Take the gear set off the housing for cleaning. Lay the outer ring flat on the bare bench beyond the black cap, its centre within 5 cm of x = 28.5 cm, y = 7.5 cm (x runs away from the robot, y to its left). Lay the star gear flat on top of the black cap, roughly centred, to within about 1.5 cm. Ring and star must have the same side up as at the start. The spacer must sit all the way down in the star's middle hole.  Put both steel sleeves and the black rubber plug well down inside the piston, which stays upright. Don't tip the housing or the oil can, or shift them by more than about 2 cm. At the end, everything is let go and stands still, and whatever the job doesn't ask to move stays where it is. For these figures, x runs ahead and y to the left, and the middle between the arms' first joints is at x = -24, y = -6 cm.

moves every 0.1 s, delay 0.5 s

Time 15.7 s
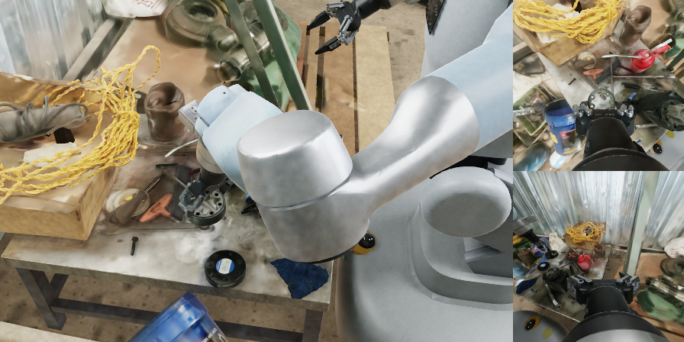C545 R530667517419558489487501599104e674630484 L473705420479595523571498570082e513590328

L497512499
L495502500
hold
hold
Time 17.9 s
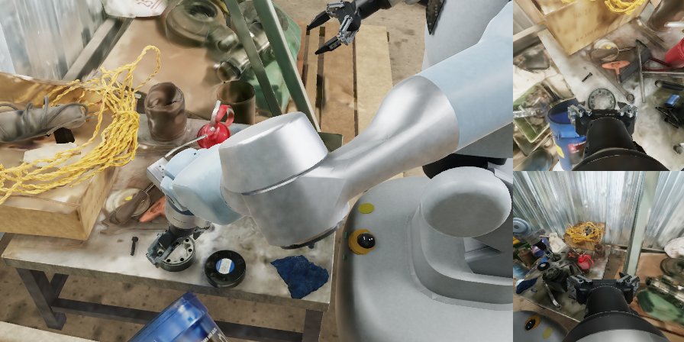C545 R530667517419558489487501599104e674630484 L460725410478595521569500572098e510594334

L552461538501499500491
L552462540502499500494
L553465540501498500491
L554467541501498500494e488494525
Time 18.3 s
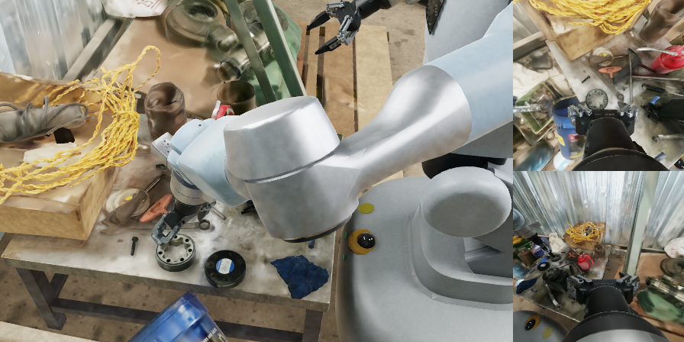C545 R530667517419558489487501599104e674630484 L465711413477595520566500575097e511586331

L555470541501499500492
L555472540501499500494
L553477539501499499493
L552482537501499499500e488511546
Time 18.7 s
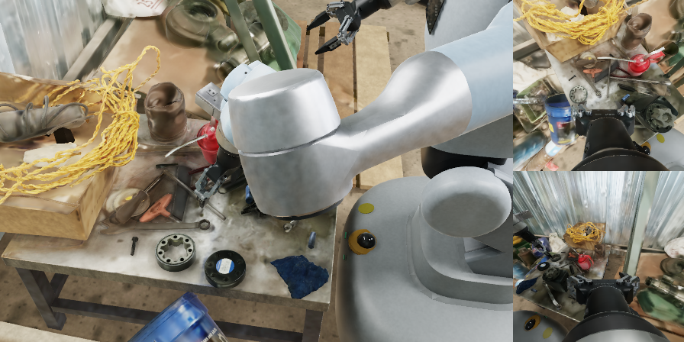C545 R530667517419558489487501599104e674630484 L484695426475595519562501578087e509581334

L538494526e492511537
L526504518
L511505507
L504503502
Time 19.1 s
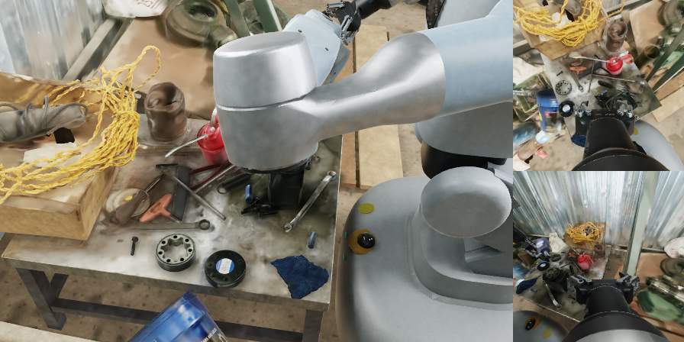C545 R530667517419558489487501599104e674630484 L505684441475595518558501581078e504580347

L499500500
hold
hold
L496507502500499500500
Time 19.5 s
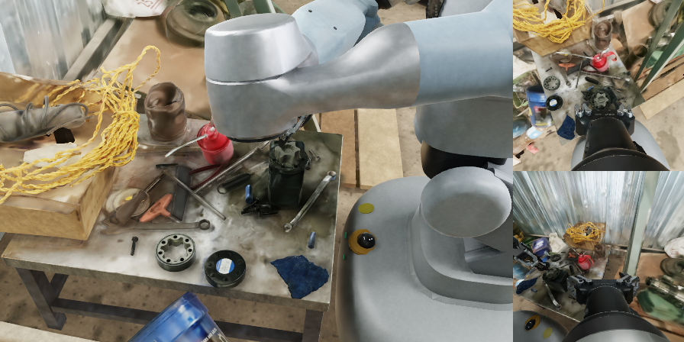C545 R530667517419558489487501599104e674630484 L519682451475595518558499582075e501584360

L492515505
L494524504499498500500
L496529503
L500523501
L500514499
L500506500501500500463
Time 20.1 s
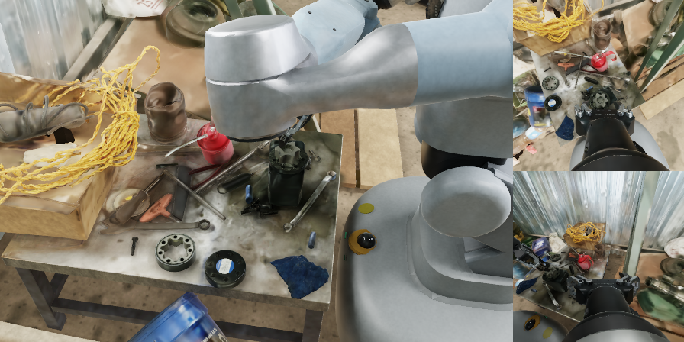C545 R530667517419558489487501599104e674630484 L518684452475595518557499582075e501585361

L500502500500500500463
L501500499500500500474
L501500500500500500489
L501500500500500500489
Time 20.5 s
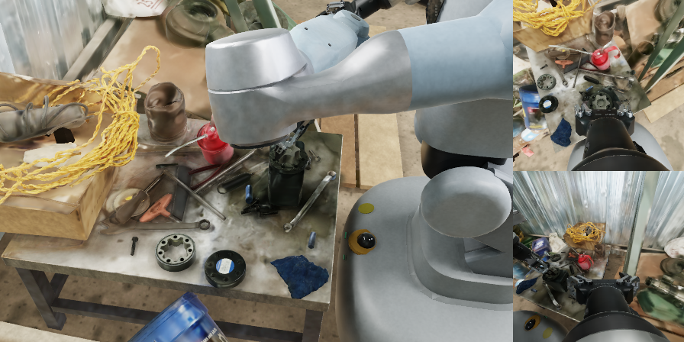C545 R530667517419558489487501599104e674630484 L517693453474595517556500583075e501590364

L501500500500500500489
hold
hold
hold
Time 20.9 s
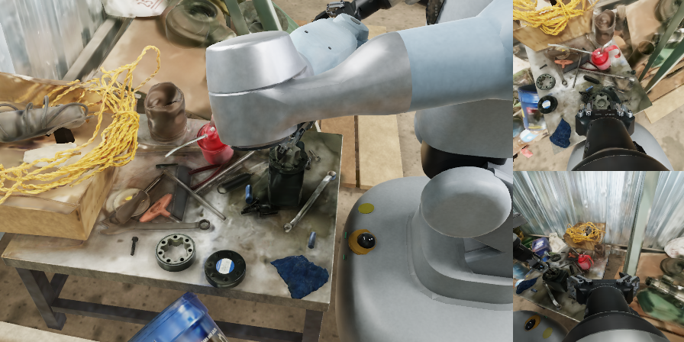C545 R530667517419558489487501599104e674630484 L517694453474595517556500583050e501590364

hold
L501492501
L500484501
L495473497
L491469490
L480484472501502500490
L472501457501503500490
L468516446499501501490
L471521449500502500490
L472526449500503499490e527508446
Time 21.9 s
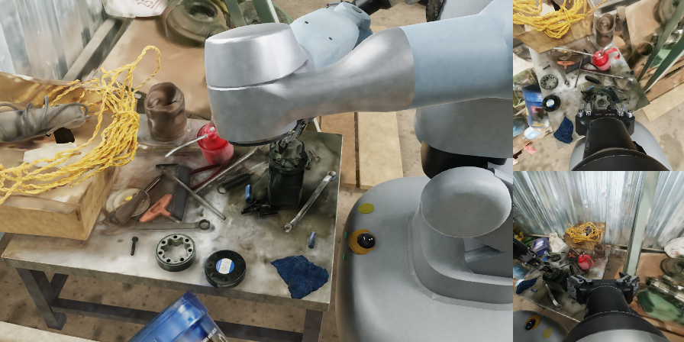C545 R530667517419558489487501599104e674630484 L516687451475595517556500583050e501587360

L469528448499502500490e528511452
L472532450499501500490
L472534451499501500490
L474537454499501499490
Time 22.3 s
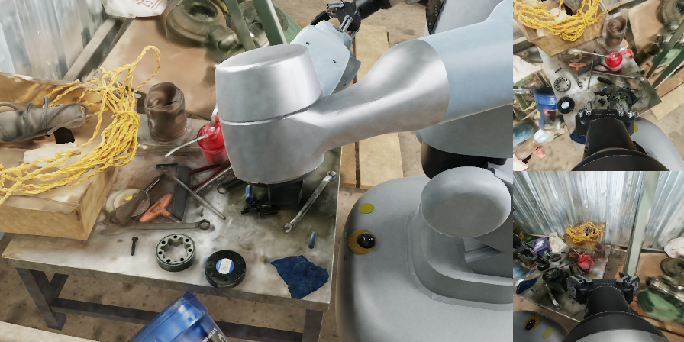C545 R530667517419558489487501599104e674630484 L507688437475595519559500581050e505582342

L475539456499501500490
L483536470
L491533483
L496521495
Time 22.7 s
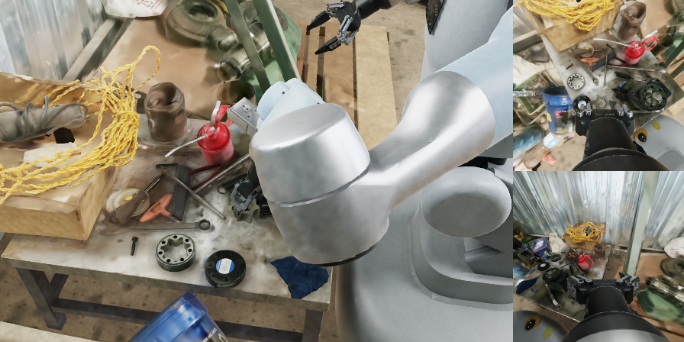C545 R530667517419558489487501599104e674630484 L494701415476595521564500577050e517585322

L498513497
L498505499
L498502499
L499502499
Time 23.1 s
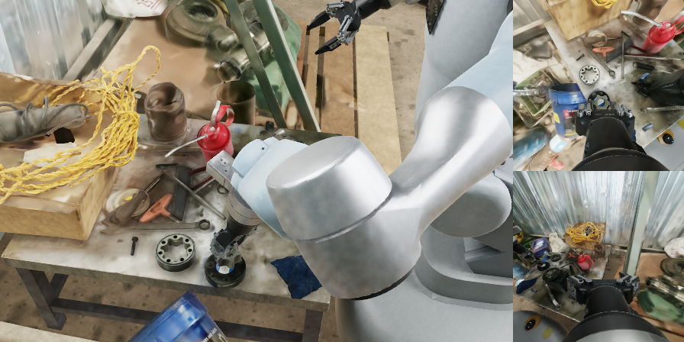C545 R530667517419558489487501599104e674630484 L486715401476595520565500576050e521587317

L499501498
L499501498
L500502498
L500501498
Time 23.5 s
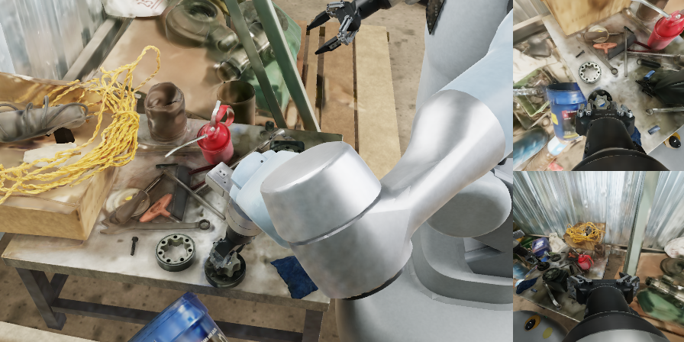C545 R530667517419558489487501599104e674630484 L486720401476595520565500576050e520590318

L499501498
L499501498500500500518
L500501498500500500518
L500501498500500500514
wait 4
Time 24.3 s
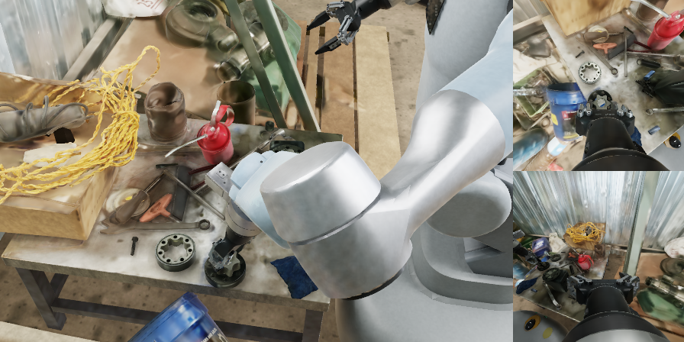C545 R530667517419558489487501599104e674630484 L486720401476595521565500576059e520590318

L499490500
L499479500
L508466515
L517458529
L527457545502501500492
L532461552502501501492
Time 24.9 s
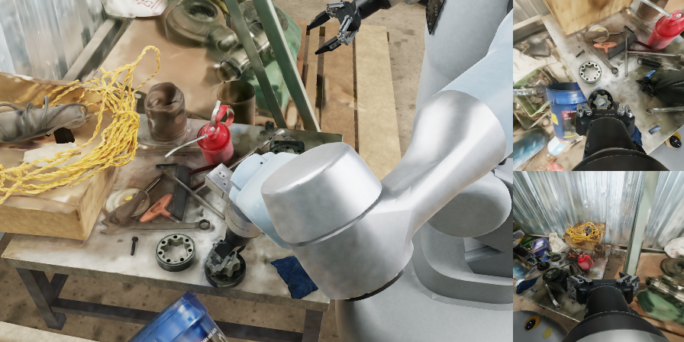C545 R530667517419558489487501599104e674630484 L486720400476595520565500576067e520589318

L535464555502502501487
L536467554502502501491
L536468555502502501488
L537470555502502501492
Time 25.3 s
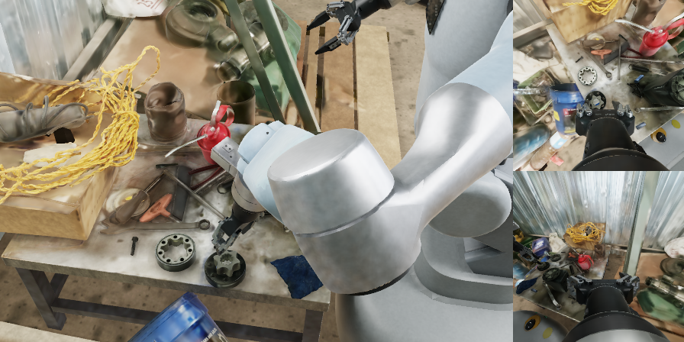C545 R530667517419558489487501599104e674630484 L490707406476595519564501577066e520585318

L535474553502502501491e480517547
L534479549501502500494e483517549
L527488537501501499495
L516495526
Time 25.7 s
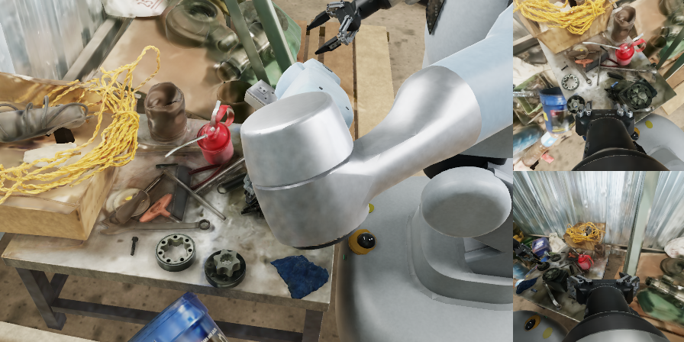C545 R530667517419558489487501599104e674630484 L503693426475595520564501577052e512586330

L507500512
L503499505e498496507
Le499495502
hold
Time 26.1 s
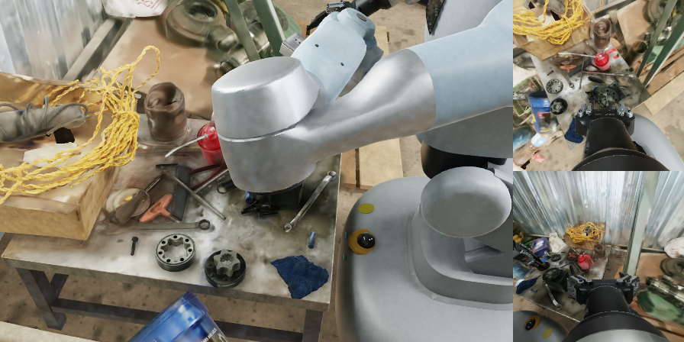C545 R530667517419558489487501599104e674630484 L517684446474594522565500576042e504590348

hold
hold
L498507502
L495515505
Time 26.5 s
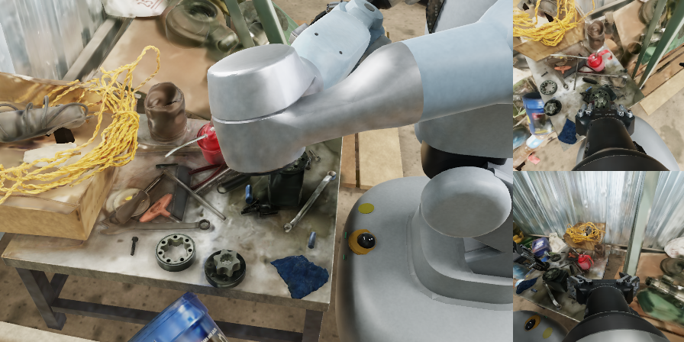C545 R530667517419558489487501599104e674630484 L520683450474594522565500576041e502591355

L495522503
L498526501
L500520499e500505505
L501512499e499500505
L498504500500500501468
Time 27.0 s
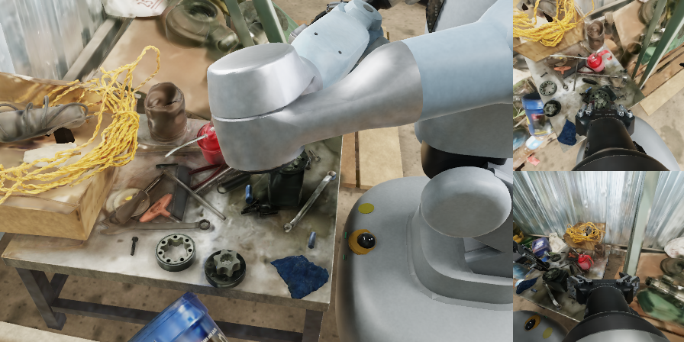C545 R530667517419558489487501599104e674630484 L519685451474594523565500576041e502591356

L498501501500500501468
L499500501500500500479
L499500500500500500489
L499499500500500500489
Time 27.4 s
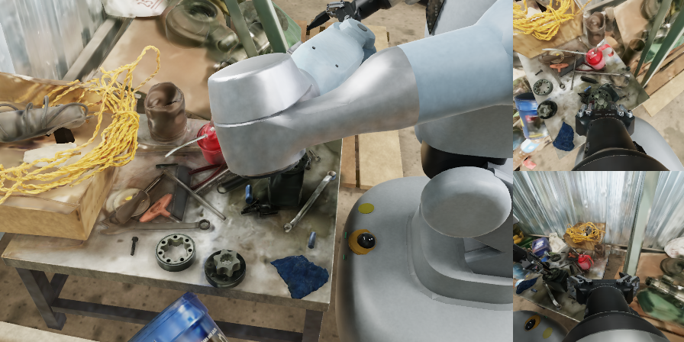C545 R530667517419558489487501599104e674630484 L519693452475594522565500576041e502594357

L499499500500500500489
L499500500
hold
hold
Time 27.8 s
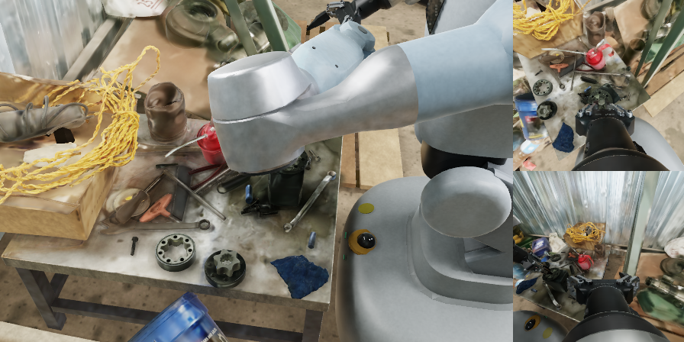C545 R530667517419558489487501599104e674630484 L518694452474594522565500576021e502594357

hold
L500490498
L499481497
L486482480499500498490
L476489462497500496490
L467498451495499495490
L468506448494500493490
L464513445493499493490e517491461
L463516445492498493490e515492470
L465521447493498493490
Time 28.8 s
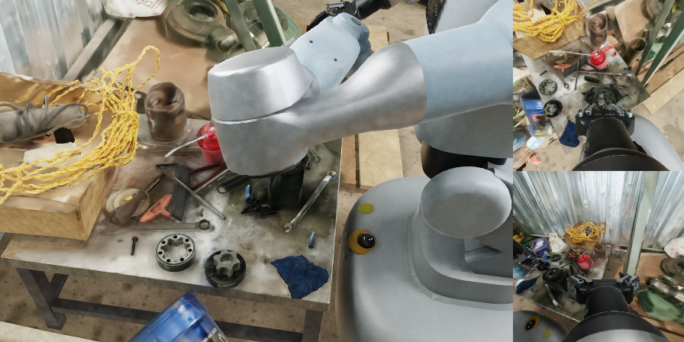C545 R530667517419558489487501599104e674630484 L515689446477595521566499575021e503589351

L464524448493498493490
L470531453493498494490e495477508
L471534459494499496490e489474521
L481530472495500498490
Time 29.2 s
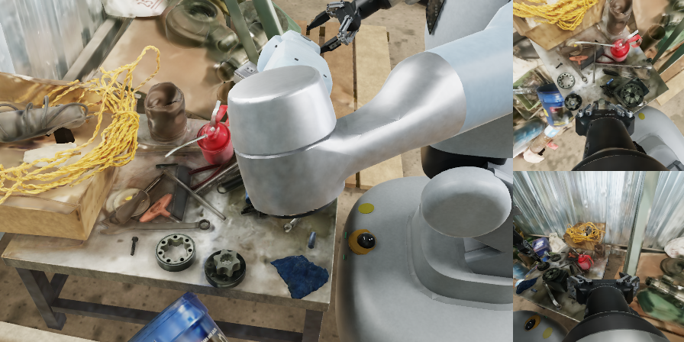C545 R530667517419558489487501599104e674630484 L502692424488599512566499575021e509582334

L488524483496499499490
L498514496e494499511
L500505498e497494508
hold
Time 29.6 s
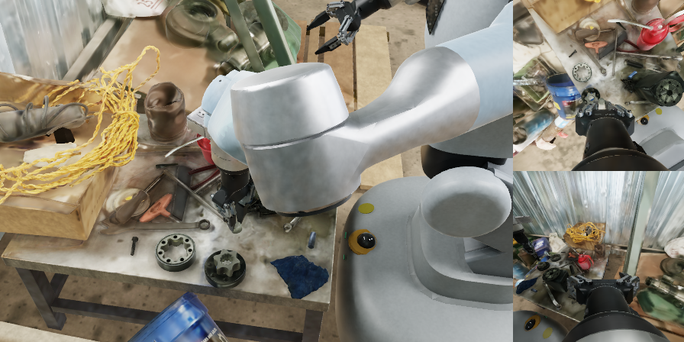C545 R530667517419558489487501599104e674630484 L490703406498600504565498576021e511578331

hold
hold
hold
L501505500
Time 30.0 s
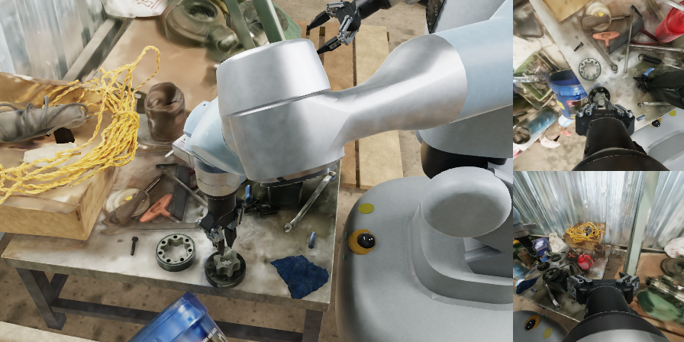C545 R530667517419558489487501599104e674630484 L486711400500600500565500576021e508576336

L501508500
L501507499e495491513
L499506500e493486518
L497505498
L498504497
L499503500501500502490e497489511
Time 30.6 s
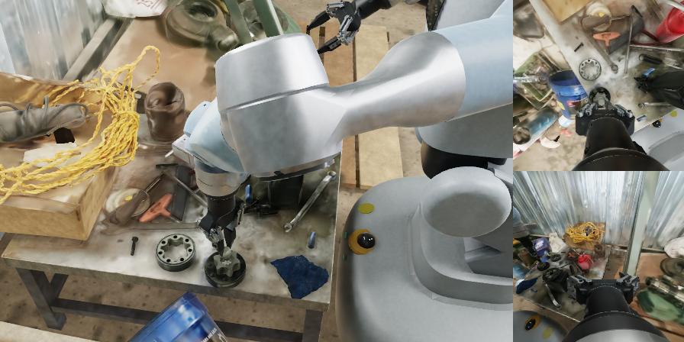C545 R530667517419558489487501599104e674630484 L486712400500600500565500576021e507575338

L497503502503500503490e497485512
L499501499506501508490
L499500498510501513490
L507502497511500512490
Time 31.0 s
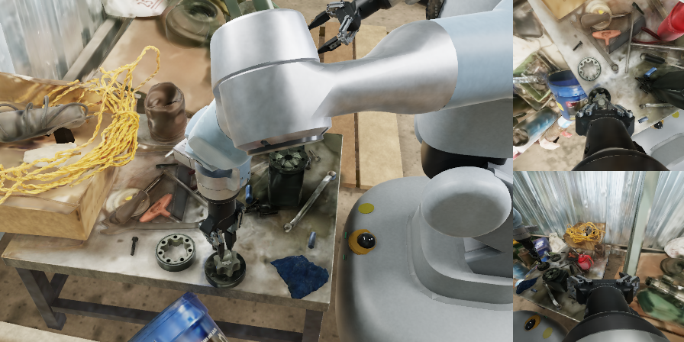C545 R530667517419558489487501599104e674630484 L486714401500600500565500576021e506572342

L508503498511500511490
L509503498508500507490
L508503498505500504490
L504501500502500502490
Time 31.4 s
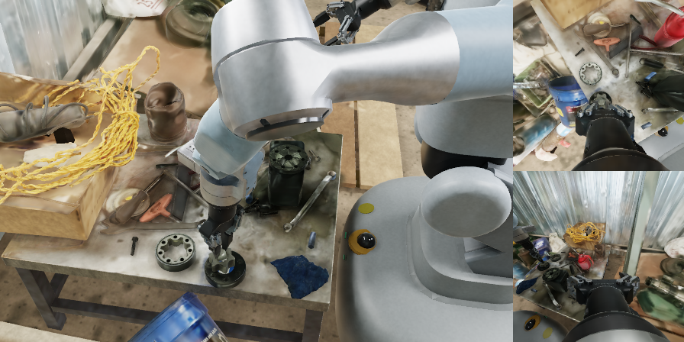C545 R530667517419558489487501599104e674630484 L483715402489599508565501576021e506570342

L504502499
hold
hold
hold
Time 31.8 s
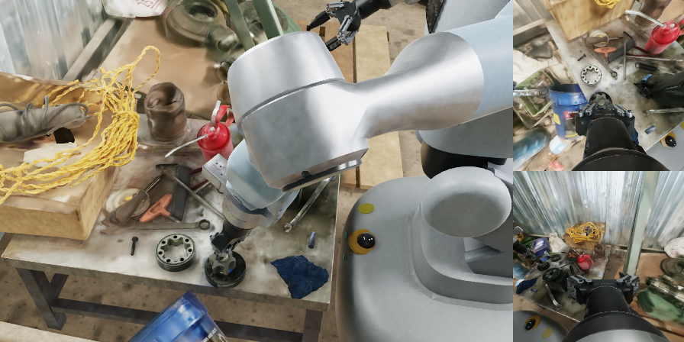C545 R530667517419558489487501599104e674630484 L485715401475594522565500576021e511572331

hold
R497504491500498499500 L500500500500500500514
R495508482500496498500 L500500500500500500508
R491512464501490495490e499491537 L500491500500500500505
R488516451502485493490e493492554 L500482500
R490516438503478490483 L493471489501498502500
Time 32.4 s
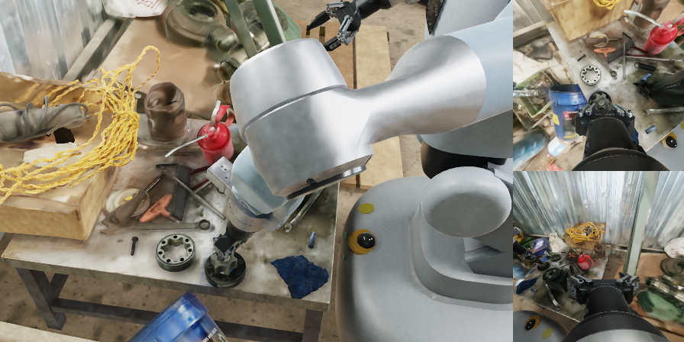C545 R530667517419558489487501599104e674630484 L485715401474594522565500576021e511573330

R490514435504475489488 L489465478501496502500
R491510436506474489481 L484471461502494502500e536487457
R499516437509472487486e378415643 L480478452503493503500e543496452
R502517437511470487480e352429602 L478484445502490503500
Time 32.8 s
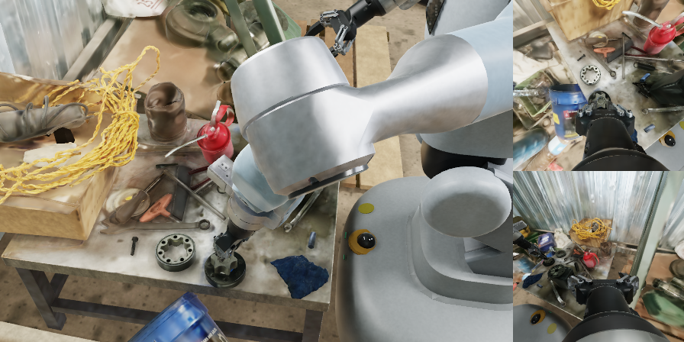C545 R528671507424562482478500597099e671627497 L486713401475594522565500576029e513571328

R503518445512470490487e352445557 L477486445502490503500
R502514468511479492492e383452532 L485492466501495502500e527504477
R503520464517475490486e348437519 L486493469500496502500e525507481
R503527456522468489488e307416495 L483489465501495502500
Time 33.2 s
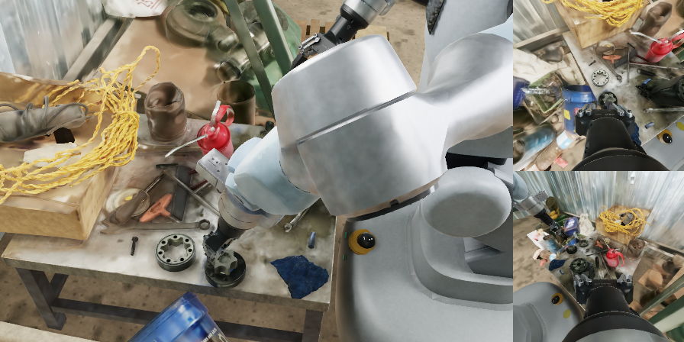C545 R523676481443574463447502585079e652615538 L481702390471593523560500580029e523565316

R506538448528462489482e280409466 L483490465501495502500
R509550447535456490488e260396432 L488492475500497502500
R512569458542455493486e264395406 L495496487
R511587478547457497491e285398382 L498499495
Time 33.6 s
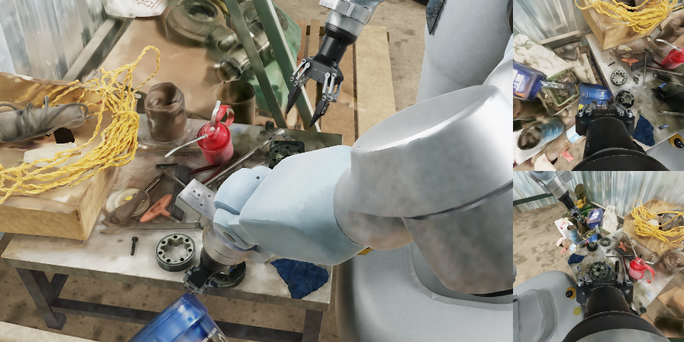C545 R522678459460578452427505568061e615605559 L474697372466592521552499585029e537565303

R505600506544468502495e337419385
R495597520534481506500e398454403
R491564518516494505500e459490445
R502535505504499501500
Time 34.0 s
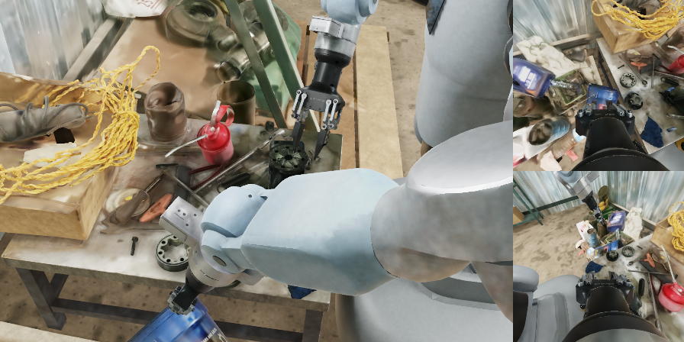C545 R525678428478576439414515549042e579605554 L469694361463591521548500588029e545566297

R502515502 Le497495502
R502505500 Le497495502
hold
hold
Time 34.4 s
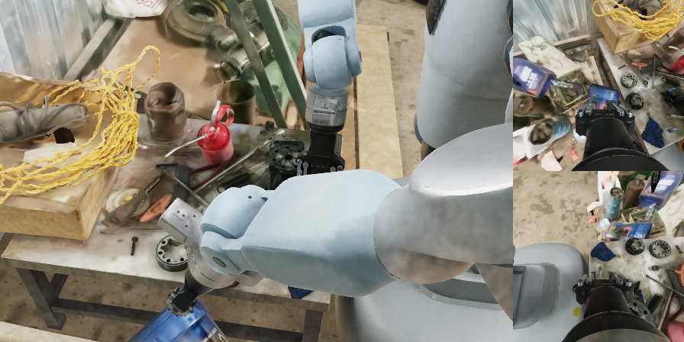C545 R530708421495594468402502521036e530589524 L469693361463591520548500588029e546566297

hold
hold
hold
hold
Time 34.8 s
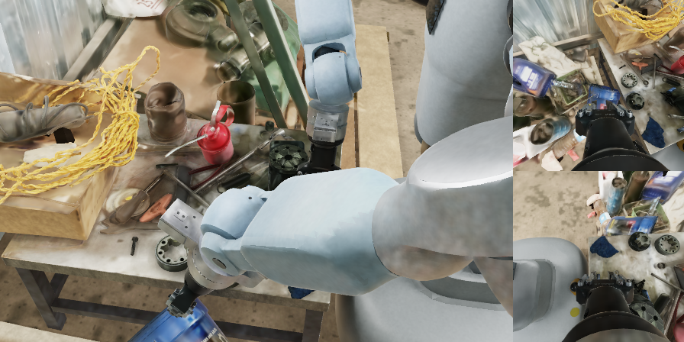C545 R531714422494595470402501521036e528591520 L469693360463591520548500588029e545565298

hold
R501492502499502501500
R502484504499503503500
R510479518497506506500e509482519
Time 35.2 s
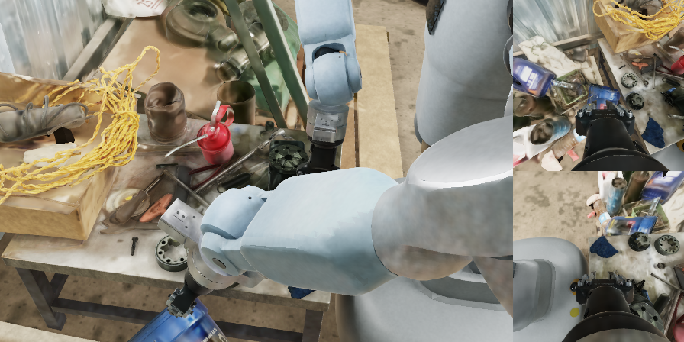C545 R531714422494595470402501521036e528591520 L469693360463591520548500588029e545565298

R516477531496509509500e517481529
R524496539498509508494
R525512535497508507494
R520521524498505502500
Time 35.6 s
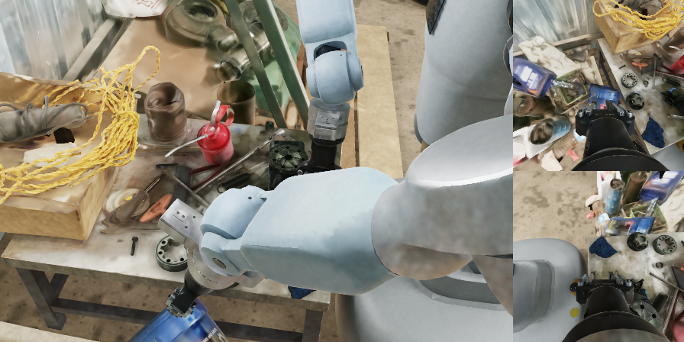C545 R530712423492595469403499522036e529590522 L469693360463591520548500588029e545565298

R512521511
R501511503e497504496
R502505502e497500496
hold
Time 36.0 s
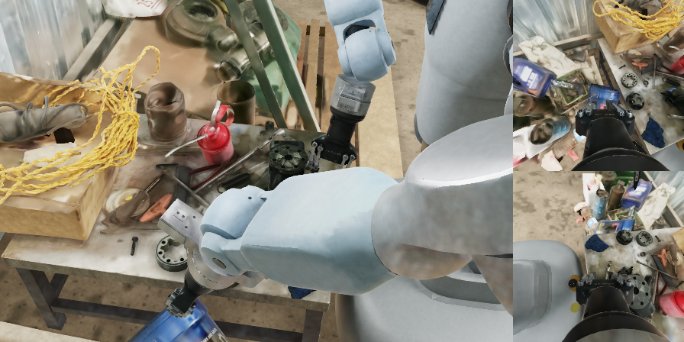C545 R533706432476591467407487533034e534587531 L469693360463591520548500588029e545565298

hold
hold
R498506494501498500500
R498513488500497499500
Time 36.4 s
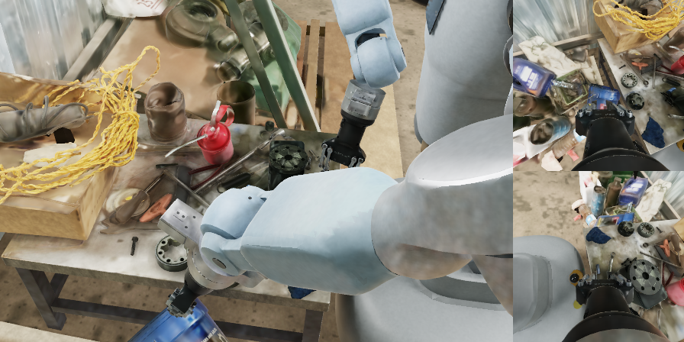C545 R538714438473590466408487538031e538592534 L469693360463591520548500588029e545565298

R498523488499497499500
R498530493500498499500
R500524498
R501514500
R502507500500500500469
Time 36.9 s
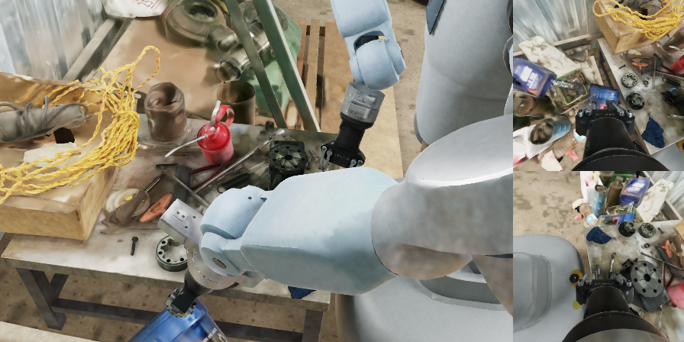C545 R538715437474590466408487536031e536593532 L469693360463591520548500588029e545565298

R502503500500500500469
R501501500500500499481
R501500500500499499487
R501500500500500500487
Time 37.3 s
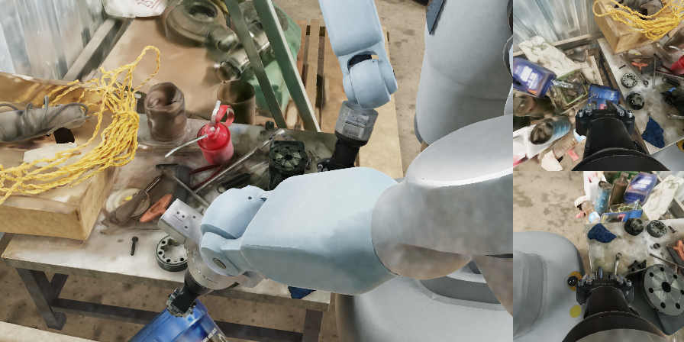C545 R537724434475590465407487534031e534599527 L469693360463591520548500588029e545565298

R501500500500500500487
R502500499
hold
hold
